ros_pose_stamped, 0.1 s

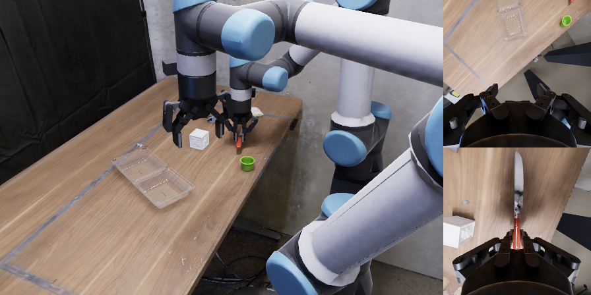R 412 -229 55, -1 0 -100, -97 -24 1, 16. L 332 253 325, 1 -1 -100, -67 -74 0, 85. Camera 18 875 733, 33 -78 -53, -92 -39 0
right_pose: {position: {x: 0.4122, y: -0.2289, z: 0.0549}, orientation: {x: 0.787, y: -0.617, z: -0.002, w: 0.002}}
right_gripper: {position: 0.0158}
left_pose: {position: {x: 0.3317, y: 0.2528, z: 0.3246}, orientation: {x: 0.933, y: -0.359, z: 0.005, w: 0.002}}
left_gripper: {position: 0.0849}

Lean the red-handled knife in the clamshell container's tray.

right_pose: {position: {x: 0.4142, y: -0.2291, z: 0.0679}, orientation: {x: 0.787, y: -0.617, z: 0.000, w: 0.000}}
right_gripper: {position: 0.0000}
left_pose: {position: {x: 0.3316, y: 0.2528, z: 0.3245}, orientation: {x: 0.933, y: -0.359, z: 0.005, w: 0.001}}
